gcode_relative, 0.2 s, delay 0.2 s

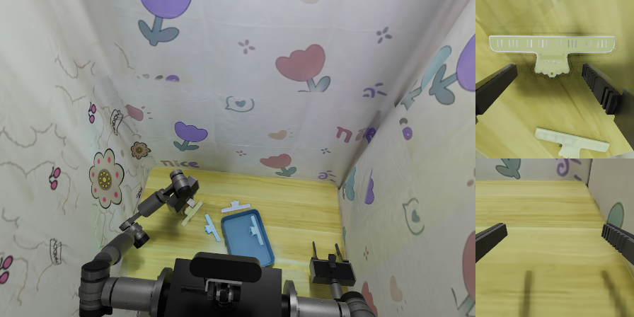R 306 -394 73, 91 2 -41, 2 -100 -1, 92. L 429 238 48, 0 -1 -100, -88 48 -1, 65. Camera -91 -27 1310, 54 4 -84, 10 -99 2

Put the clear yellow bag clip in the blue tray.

T2 G91 G1 X0.1 Y0.2 Z-6.2 A-0.1 B-0.1 C0.0 S51.1
